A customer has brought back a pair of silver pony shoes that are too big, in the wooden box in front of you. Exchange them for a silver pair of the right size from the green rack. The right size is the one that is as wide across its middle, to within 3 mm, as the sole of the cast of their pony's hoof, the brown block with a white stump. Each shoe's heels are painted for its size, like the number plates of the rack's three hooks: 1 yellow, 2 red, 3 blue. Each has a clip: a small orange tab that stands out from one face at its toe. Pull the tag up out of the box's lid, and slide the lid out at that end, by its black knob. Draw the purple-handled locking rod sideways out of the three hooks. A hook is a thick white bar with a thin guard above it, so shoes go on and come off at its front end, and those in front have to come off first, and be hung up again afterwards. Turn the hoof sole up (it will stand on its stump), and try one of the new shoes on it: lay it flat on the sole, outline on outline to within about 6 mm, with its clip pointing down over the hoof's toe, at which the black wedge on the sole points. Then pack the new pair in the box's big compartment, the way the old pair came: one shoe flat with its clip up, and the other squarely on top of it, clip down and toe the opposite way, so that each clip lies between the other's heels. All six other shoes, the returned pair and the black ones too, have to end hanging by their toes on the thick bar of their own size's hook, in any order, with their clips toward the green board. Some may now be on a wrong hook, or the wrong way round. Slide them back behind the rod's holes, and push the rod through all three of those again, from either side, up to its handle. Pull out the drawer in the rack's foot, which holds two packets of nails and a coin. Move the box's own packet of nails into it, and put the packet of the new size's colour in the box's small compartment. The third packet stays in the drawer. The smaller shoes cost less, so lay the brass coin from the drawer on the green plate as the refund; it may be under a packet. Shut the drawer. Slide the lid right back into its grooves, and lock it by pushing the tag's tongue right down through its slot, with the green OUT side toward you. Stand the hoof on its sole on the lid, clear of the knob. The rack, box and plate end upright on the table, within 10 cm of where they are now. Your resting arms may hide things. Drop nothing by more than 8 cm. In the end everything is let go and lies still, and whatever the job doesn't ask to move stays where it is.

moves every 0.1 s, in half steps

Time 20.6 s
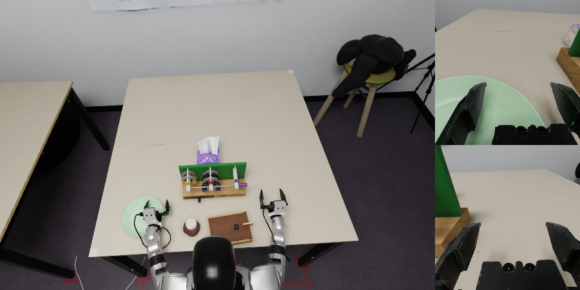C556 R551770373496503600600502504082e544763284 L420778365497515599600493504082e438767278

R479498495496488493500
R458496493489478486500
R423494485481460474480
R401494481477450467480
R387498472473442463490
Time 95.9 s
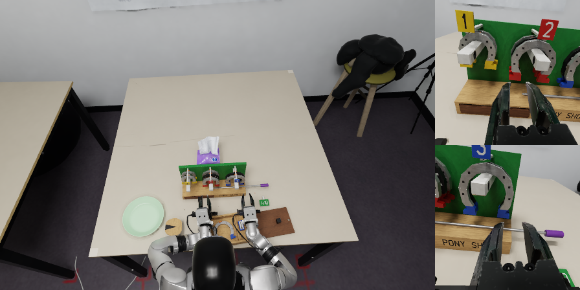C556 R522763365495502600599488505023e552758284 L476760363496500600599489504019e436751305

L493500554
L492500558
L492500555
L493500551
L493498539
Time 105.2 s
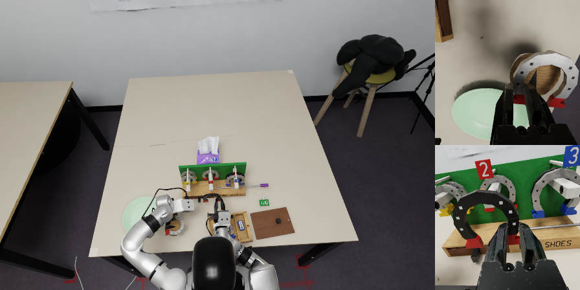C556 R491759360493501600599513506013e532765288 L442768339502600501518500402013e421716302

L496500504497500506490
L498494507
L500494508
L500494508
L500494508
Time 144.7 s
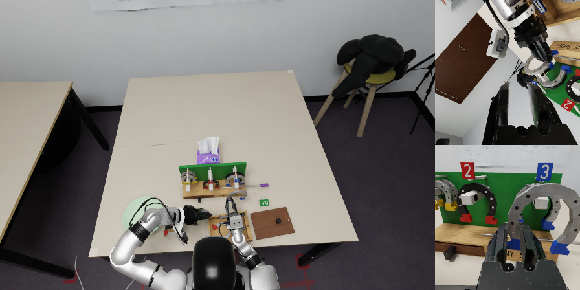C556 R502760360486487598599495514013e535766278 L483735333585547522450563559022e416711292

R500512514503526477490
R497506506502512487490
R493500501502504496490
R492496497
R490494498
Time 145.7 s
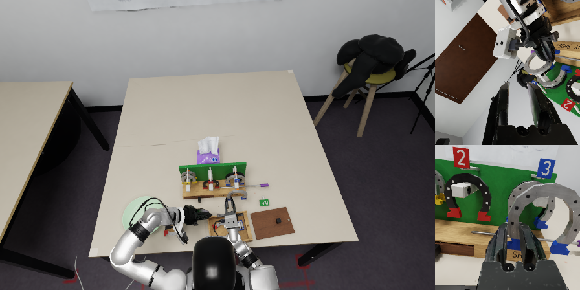C556 R502761362493487599599488505012e533767280 L483735333585547522450563559022e416711292

R499498499
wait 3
R500500511
R499500523
R501502533
R503506533496498501490
R504510521
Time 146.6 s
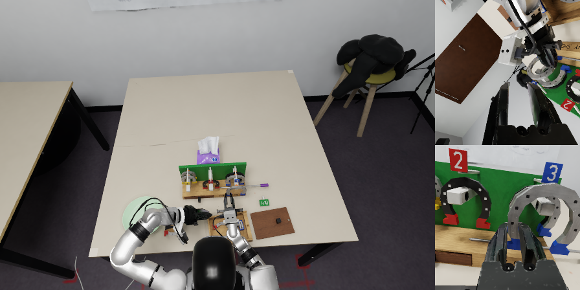C556 R501760366492486599599487506013e532766284 L483735333585547522450563559022e416711292

R504514510
R504516504
R503514503
R503508511
R501504518
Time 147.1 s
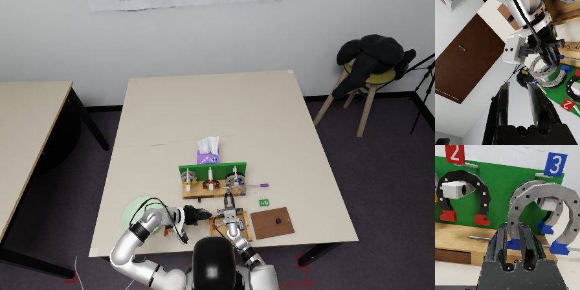C556 R501762368492486599599487507013e531766285 L483735333585547522450563559022e416711292

R501504530
R502504537
R503504541
R503506541
R505506526
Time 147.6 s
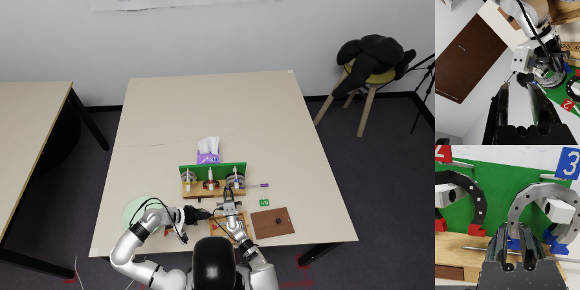C556 R501762375491487599599487507013e529764292 L483735333585547522450563559022e416711292

R505506511
R504504504
R504504504
R504504504
R503504503
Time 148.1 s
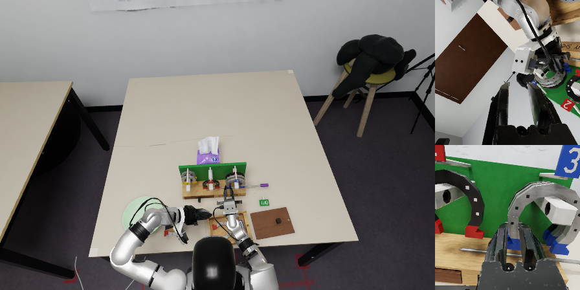C556 R501762376492487599599488507013e529764293 L483735333585547522450563559022e416711292

R501504501
hold
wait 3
R501502499499502499514 L489508503493488504500
R500502500499502499512 L479516507486474505500
R502500476500500500508 L467524506473458504500
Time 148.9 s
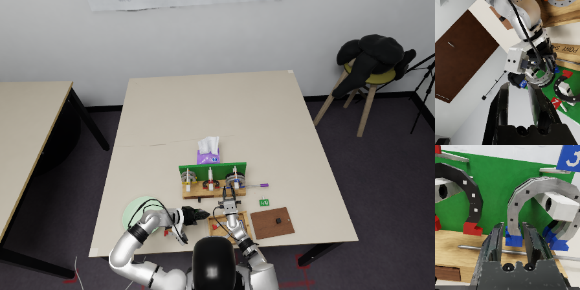C556 R501764376493489599599488506023e529764292 L479738334581551529442564550022e415711290

R502494453 L459530509466446502500
R499488438 L454536510458438502500
R497482436507498499500 L454538510455436502500
R495482457509498497500 L454538510453436503500
R493482481506498497500 L453538512453434503500
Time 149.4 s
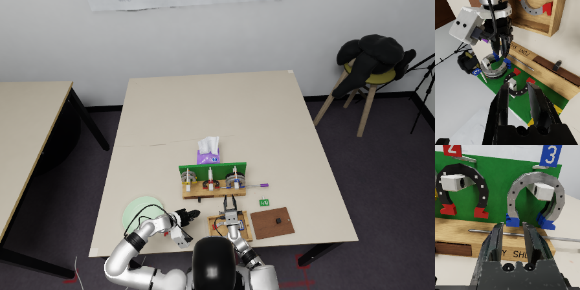C556 R502764365493489599599489506023e532766282 L469745337560566546427568497022e413711285

R496488496 L452538510453434503500
R497492497 L450536509455434505500
R497494497 L447534509453434506500
R497494497 L448534506453432506500
R500496497 L448534506455432505500
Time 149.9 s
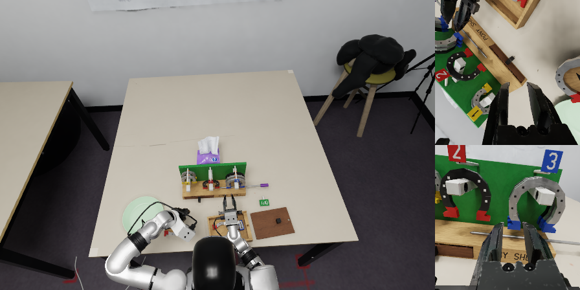C556 R502763365492488599599489507023e532766282 L457753339532584543440553440022e414711287

L446534504456432506500
L448532503456432506500
L448530503456430506500
L449530502457430508500e516512543
L449530502457430508500e519516543
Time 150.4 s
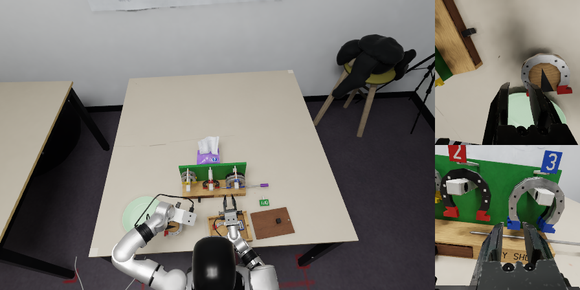C556 R502763364492488599599488507023e532766282 L447761339509597521479522405022e417712295

L455524505463434508500
L459516506469438508500
L467516501474454505500
L477512499483466502500
L487504501493482501500
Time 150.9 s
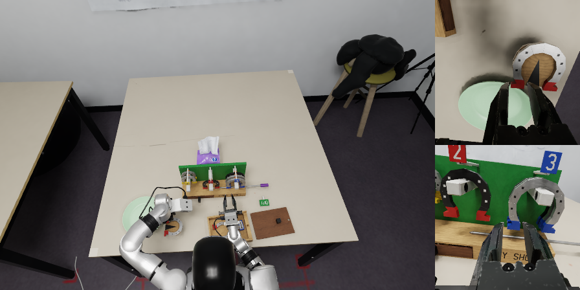C556 R502763364492488599599488507023e532766282 L440765340500600502515502401022e420714301

L496500501499494501500
hold
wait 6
L501514501500498500500
L504532502
L501538501
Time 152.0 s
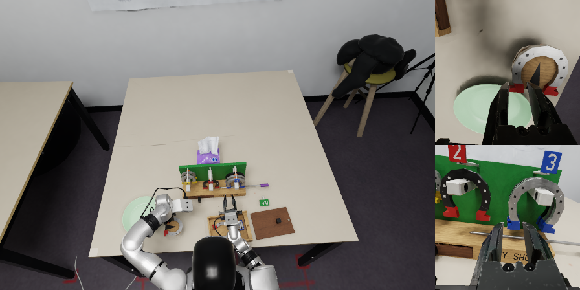C556 R502763364492488599599488507023e532766282 L440769340499600500516500401022e421715302

L500534503
L498526504
L500522503
L500512503
L500504503
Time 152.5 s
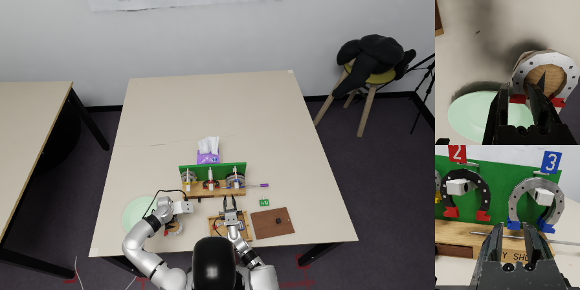C556 R502763364492488599599488507023e532766282 L440774340499600500517500401022e421718303

hold
hold
hold
hold
L500500500500500500478
L500502500500500500478
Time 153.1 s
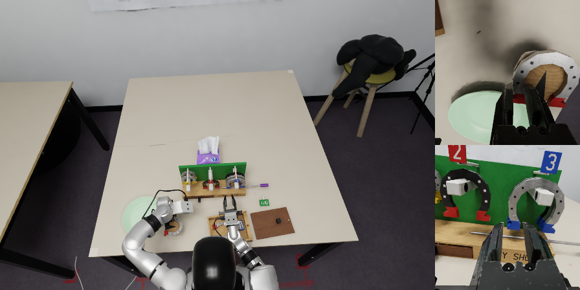C556 R502763364492488599599488507023e533766282 L440774340499600501517501401013e421717303

L500502500500500500488
L500500500500500500488
L500500500500500500488
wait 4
R511494497497490500500 L500476500
R526488495493482498500 L500452500
R551492498493466501500 L511452497500518500490
R566496503497454503500 L521468493500536500490
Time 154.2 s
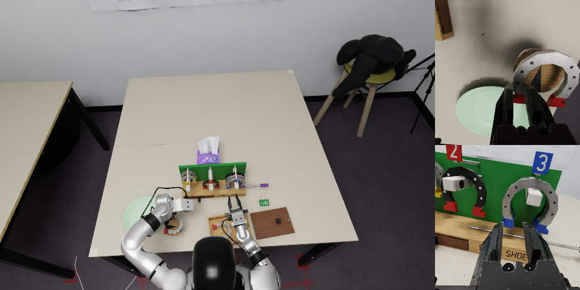C556 R507762364477491597596485522023e540765281 L442768340501600501511501401013e421715303

R575498509503452506500 L533484491501558501490
R575500512504458510500 L541488491503572500490
R562500510504470510500 L547492491503578500490
R552496508504482507500 L551494490503580500490
R532496505504492504500 L554498490503580500490
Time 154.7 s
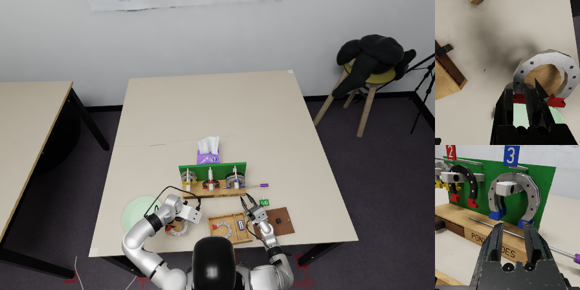C556 R518763364451489586587488548023e550760283 L452766338503600501458502409013e423714304

R522496506 L555498491503580500490
R514494506 L557498490504580502490
R513494507 L557498490504580502490e528488523
R511494506 L557500490504578502490e532488525
R511494506 L555506489501578501490
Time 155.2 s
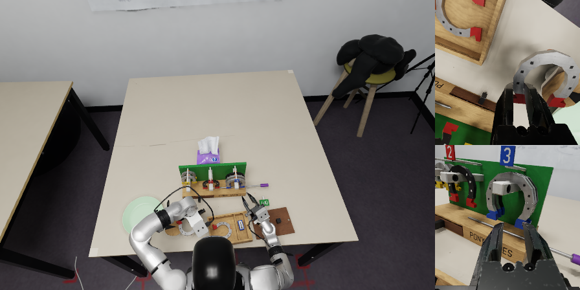C556 R520763364450488586587487549023e550760284 L466767336504600500413504450013e428714309

R510494504 L553508486501576501490
R506496503 L553504488504578502490
L555502489504578502490
L555502489504578502490
L554502490504576502490
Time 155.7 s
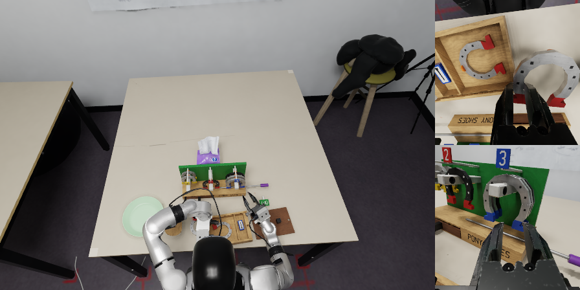C556 R520763365451487586587488548023e550760284 L479769332504600499401504510013e439715316

L554502490504576502490
L553502488504576502490e565496518
L550504488504576502490e566500514
L544510488504576504490
L544514485504576504490
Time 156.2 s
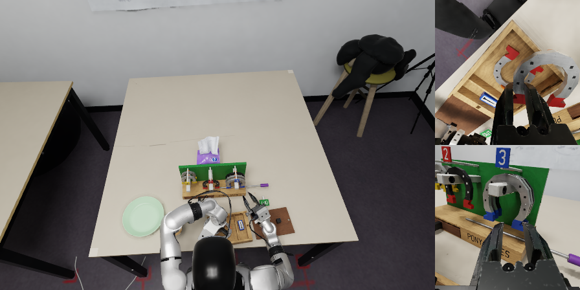C556 R520763365451487586587488548023e550760284 L493771328502600498424503565012e454717319

L540516487504570504490
L534516487506564506490
L524512493506548506490
L514506497506532503490
L504502504504516502490
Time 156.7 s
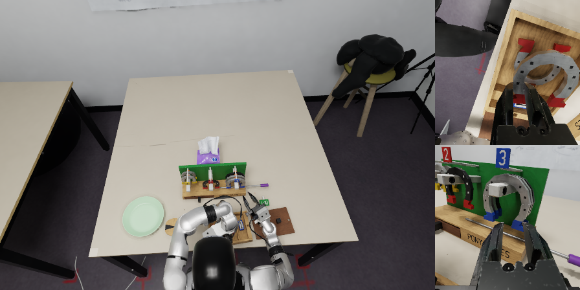C556 R520763365451487586587488548023e550760284 L500774324500600499456501590012e465722319

L498500504503506500490
L498500504
hold
L497498503
hold
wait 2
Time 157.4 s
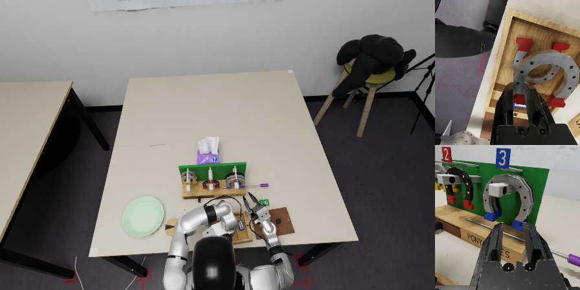C556 R520763365451487586587488548023e550760284 L500774325500600500457500590012e465723319

hold
hold
L501520501
L501538501
L503546506
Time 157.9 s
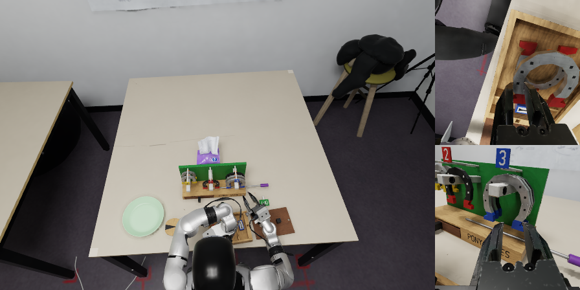C556 R520763365451487586587488548023e550760284 L500779324500600499457501590012e465726319

L503540509
L504530507
L503522506e504504499
L501512504e503492500
L497508503
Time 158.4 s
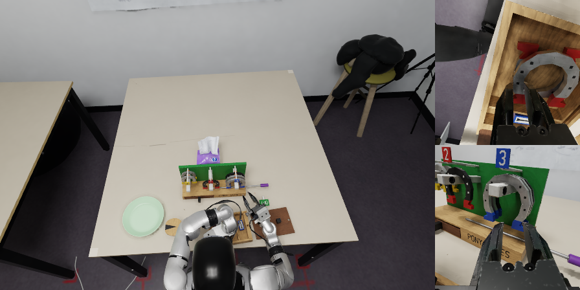C556 R520763365451487586587488548023e550760284 L500784325501600500456500590012e466730318

L497506500
hold
hold
hold
hold
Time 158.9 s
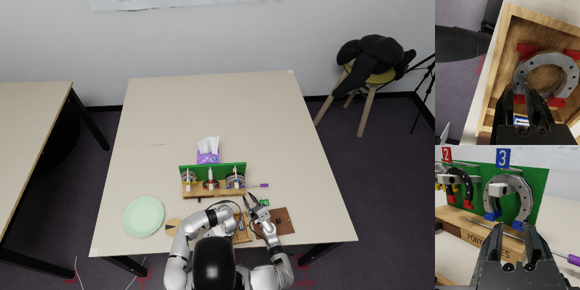C556 R520763365451487586587488548023e551759284 L500784325500600500456500590012e466730318

hold
hold
hold
R508504503497500486500 L501500499499500501514
R515508507498500472500 L501500499499500501512
R527514513497500450507 L500478500500500500508
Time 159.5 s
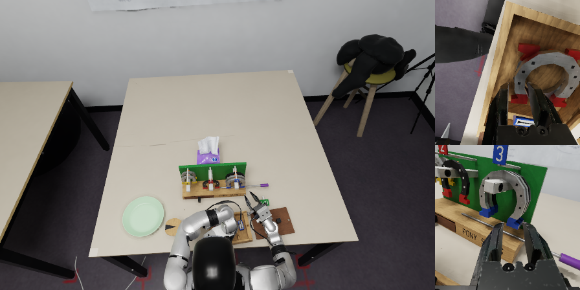C556 R523763366450493586585479548025e553757284 L500784325500600500457500590023e466729318

R532520516496500438507 L499456501
R539524518493500429500 L496444490e489434505
R539528518490502426500 L492448483e483434502
R543530519490502423500 L468470455
R546530519490502423500 L451490431493500498500
